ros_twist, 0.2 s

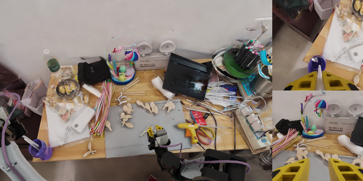R 259 -51 161, 97 22 -1, 22 -97 1, 24. L 230 503 315, 45 27 -85, 54 -84 2, 6. Camera -49 50 1061, 50 -3 -87, -6 -100 0

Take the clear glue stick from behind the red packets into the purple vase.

right_twist: {linear: {x: 0.000, y: 0.000, z: 0.000}, angular: {x: 0.00, y: 0.00, z: 0.00}}
right_gripper: {position: 0.024}
left_twist: {linear: {x: -0.005, y: -0.006, z: -0.143}, angular: {x: -0.01, y: 0.02, z: -0.01}}
left_gripper: {position: 0.000}
